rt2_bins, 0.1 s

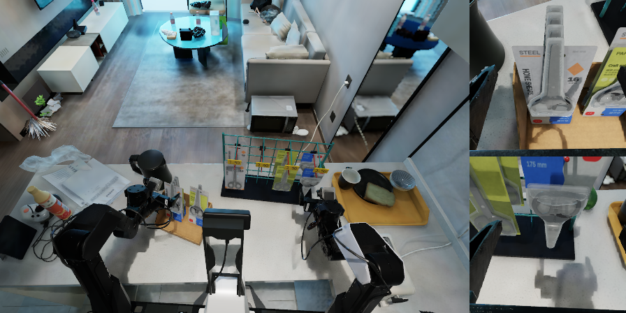R 408 -313 272, 94 -5 -33, -5 -100 0, 100. L 409 270 226, 83 -26 -50, -30 -95 -1, 100. Camera -43 -19 1051, 62 2 -79, 6 -100 1

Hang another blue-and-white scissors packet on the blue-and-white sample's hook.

0 128 128 128 128 128 128 1 129 127 128 128 128 128 106
